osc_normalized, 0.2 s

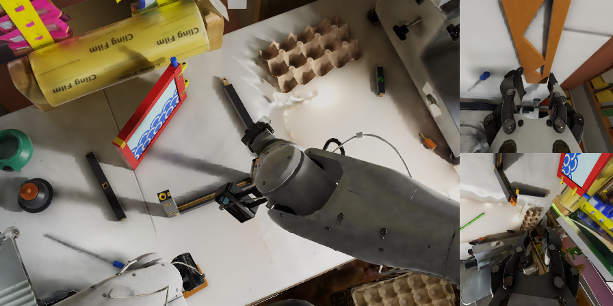R 448 -164 238, 58 -10 -81, 75 47 47, 26. L 273 164 14, -1 26 -97, -99 -12 -2, 45. Camera 200 2 1063, 28 -12 -95, -39 -92 0

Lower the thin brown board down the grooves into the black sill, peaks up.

[0.058, -0.014, 0.032, 0.135, 0.033, -0.172, 0.57, 0.000, 0.000, 0.000, 0.000, 0.000, 0.000, 0.43]
